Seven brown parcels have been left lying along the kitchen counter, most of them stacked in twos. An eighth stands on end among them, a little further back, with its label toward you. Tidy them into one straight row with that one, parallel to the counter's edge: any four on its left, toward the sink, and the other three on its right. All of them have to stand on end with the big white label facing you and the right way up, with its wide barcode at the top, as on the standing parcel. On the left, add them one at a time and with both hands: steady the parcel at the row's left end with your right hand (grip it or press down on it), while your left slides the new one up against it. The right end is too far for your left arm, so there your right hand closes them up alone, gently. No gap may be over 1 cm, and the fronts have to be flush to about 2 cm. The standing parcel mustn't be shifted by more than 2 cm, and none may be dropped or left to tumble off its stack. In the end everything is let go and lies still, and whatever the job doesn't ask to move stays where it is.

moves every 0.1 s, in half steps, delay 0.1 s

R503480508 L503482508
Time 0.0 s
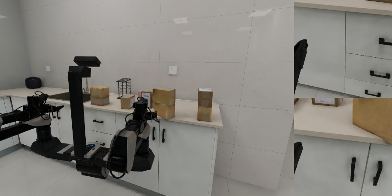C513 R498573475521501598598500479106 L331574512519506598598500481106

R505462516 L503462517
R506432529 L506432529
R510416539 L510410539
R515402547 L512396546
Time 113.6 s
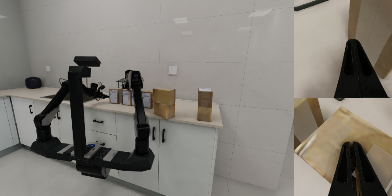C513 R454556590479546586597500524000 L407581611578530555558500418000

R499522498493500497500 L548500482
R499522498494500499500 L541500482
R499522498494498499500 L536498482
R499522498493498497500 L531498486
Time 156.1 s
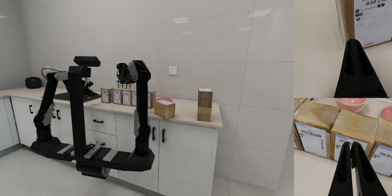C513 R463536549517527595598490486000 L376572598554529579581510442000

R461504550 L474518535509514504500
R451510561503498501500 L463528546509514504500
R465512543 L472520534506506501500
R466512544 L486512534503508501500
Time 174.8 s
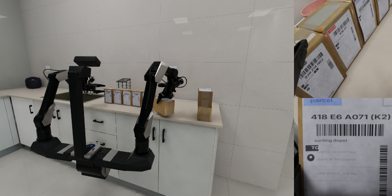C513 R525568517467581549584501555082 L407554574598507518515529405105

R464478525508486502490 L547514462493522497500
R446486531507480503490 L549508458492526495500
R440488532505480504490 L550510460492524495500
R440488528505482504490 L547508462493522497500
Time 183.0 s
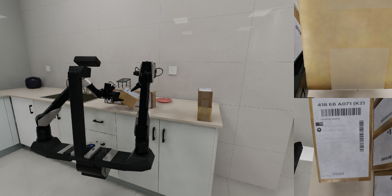C513 R473545536431559542536477591106 L455566544595514473470524408082

R499450453514508473500 L520472478524500520490
R493462462510504482500 L515480486516500514490
R494470468505506485500 L515482486515500512490
R497482469499508484500 L514488489516498514490
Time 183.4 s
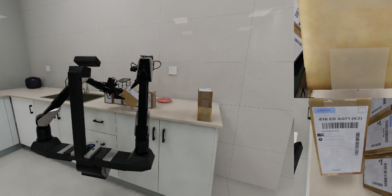C513 R473538529443566550537466587106 L458562541593529476467534412082

R494482471500506486500 L513488487513500513490
R496484479502504492500 L511492491510500508490
R497496483500506488500 L510494494510498508490
R500508488498508482500 L509498492511498510490
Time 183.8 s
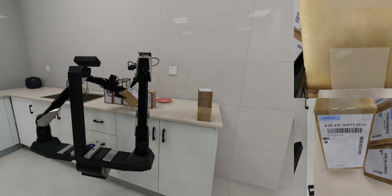C513 R473536525452571552538463585106 L460560539590538480465538414082

R494508487497504483500 L511496491511500510490
R496510493499504487500 L507496496506502506490
R496512498499504487500
R497514499500504488500 L501504502
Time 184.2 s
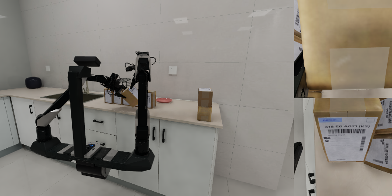C513 R473538523462576553537461584106 L462559538589542481463541416082

R496508500499500494500 L500506500
R496502498 L500506500
R500500500 L501504502
L501500502
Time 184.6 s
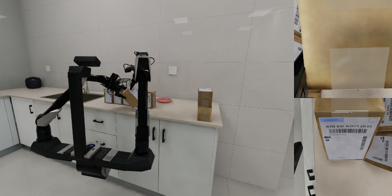C513 R473539523464577553537460584106 L462560538588543481463540416082

hold
hold
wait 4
R500518507
R499534517499500503500
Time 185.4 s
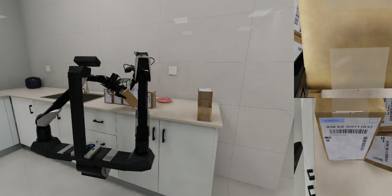C513 R473540524464577553536460584106 L462560538589543481463540416082

R499552522
R500556523
R500540512
R499532510
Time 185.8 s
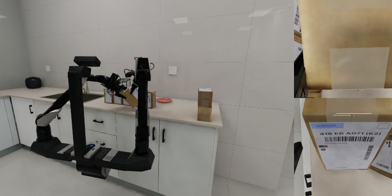C513 R473550528464578551537461585106 L462560538589543481463540416082

R500528514
R500532512
R499526510
R501524509
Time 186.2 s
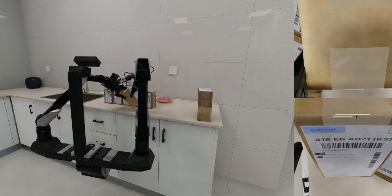C513 R473555531464577552537460584106 L462560538588543481463540416082

R500520507
R500516507
R500516507
R500516507
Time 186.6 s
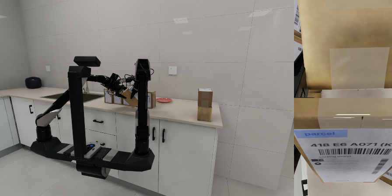C513 R473558532464577552537460584106 L462560538588543481463540416082

R499516506
R499510503
R501504502499500503460
R500502500501500502460
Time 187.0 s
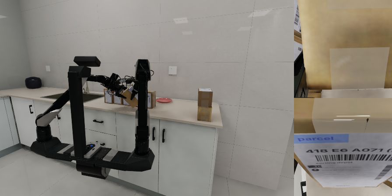C513 R473560533464577552537461584092 L462560538588543481463540416082

R501500502501500502471
R499500498501500502480
R499500498501500502481
R499500498498500501481
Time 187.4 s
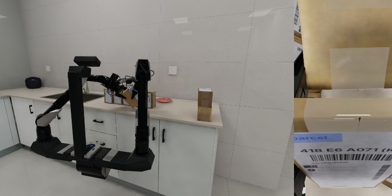C513 R473561534463577553537460584082 L462560538588543481462540417082

hold
hold
hold
hold
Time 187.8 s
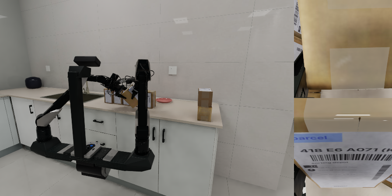C513 R473560533463577552537461584082 L462560538588543481462540417082

L500498500502498499524
L500498500502498499524
L497500499500500500518
L499510498
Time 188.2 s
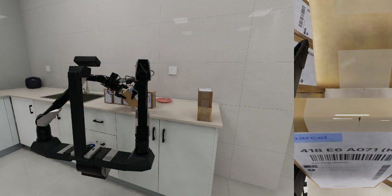C513 R473561533463578551537462585082 L462557538590541482464543417105

L500514500
L499512498
L499506498
L475492506
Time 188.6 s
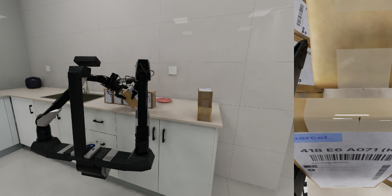C513 R473561533463577551537461585082 L462559538589542482463541417105

L452476511
L433464518
L430460520
L443472514
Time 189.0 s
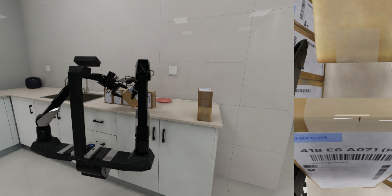C513 R473561533463577552537461584082 L452554540589542481463542417105

R519490500499508503490 L450478514497492499500
R537480498499518506490 L452480513495486496500
R558470495498528508490 L446478512493480493500
R566460489498530508490 L440476509492474491500
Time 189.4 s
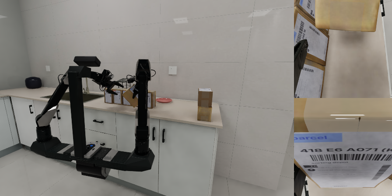C513 R479558533466577554547465581082 L442550542591539487471539413105

R550464490501522506490 L453484503494480494500
R549466488501524506490 L450484498493480493500
R557466481498530508490 L443480500489474490500
R549468484499524506490 L450484498493480493500
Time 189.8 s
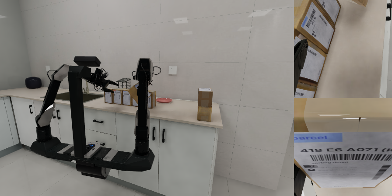C513 R489552531473577558564469571082 L433547543594533500488534407105

R549468484500526504490 L450472496494478490500
R557468479500532504490 L446470496490472487500
R546474483501524502490 L456476494494482490500
R546474488508524502490 L457470491494480490500
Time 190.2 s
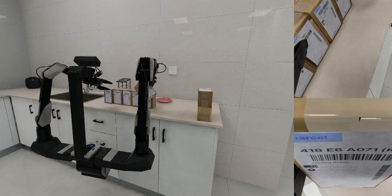C513 R499547528482576562576471558082 L424541541596526512504530405105

R556474491512532504490 L451466493488470488500
R568476496520534506490 L438460487489468486500
R565482502526530508490 L436454483489470483500
R563492506527528509490 L435462486488470484500
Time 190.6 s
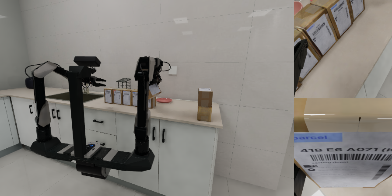C513 R512542530494565576589469534082 L412534540592520533530517406105

R559498508527528509490 L434462489489468483500
R560508513527528509490 L434458492491470482500
R559516515525526510490 L435456493491472482500
R553532521523528511490 L444460497492476484500
